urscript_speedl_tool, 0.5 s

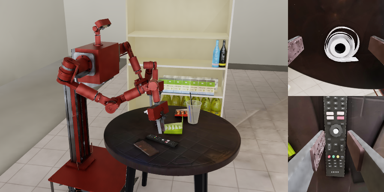R 110 793 1551, 17 98 -13, -58 0 -82, 31. L 86 790 1994, 1 100 -5, -64 -3 -77, 94. Camera 871, 0 34 94, 100 0 0

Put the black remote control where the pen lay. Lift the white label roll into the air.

speedl(in_tool([0.000, 0.000, 0.000, 0.00, 0.00, 0.00]), a=5) # right
rq_move(172) # right
speedl(in_tool([-0.049, 0.021, 0.028, 0.06, -0.08, 0.00]), a=5) # left
rq_move(0) # left
